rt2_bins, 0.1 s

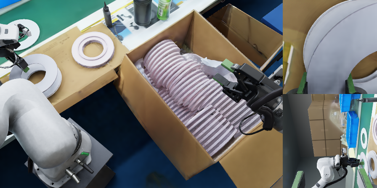R 436 18 318, 9 100 0, 0 0 -100, 72. L 105 693 81, 2 -5 -100, 9 -99 5, 49. Camera 35 -7 863, 33 26 -91, 62 -78 0

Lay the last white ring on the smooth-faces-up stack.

0 128 128 128 128 128 128 52 128 128 126 129 128 128 228
